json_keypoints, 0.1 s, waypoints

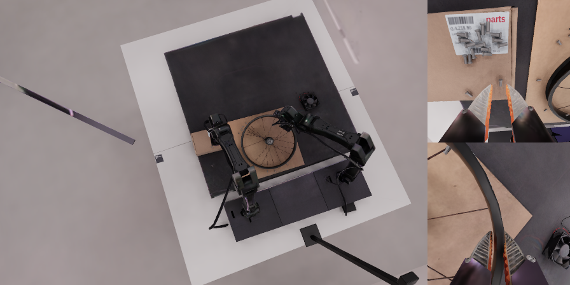R 412 -66 105, 40 1 -92, 60 -75 26, 14. L 411 313 119, 3 0 -100, -15 -99 0, 18. Camera 196 416 1303, 18 -6 -98, -33 -94 0
{"right": {"points": [363.8, -67.0, 215.3, 401.7, -53.6, 101.0, 422.1, -79.1, 109.8]}, "left": {"points": [407.5, 312.7, 239.3, 408.1, 293.9, 119.2, 413.8, 331.5, 119.4]}}

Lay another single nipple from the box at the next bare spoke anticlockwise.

{"right": {"points": [365.2, -65.1, 216.4, 404.1, -52.8, 102.5, 421.8, -75.0, 110.0]}, "left": {"points": [411.5, 310.5, 219.6, 407.0, 294.1, 99.7, 411.8, 326.5, 99.5]}}
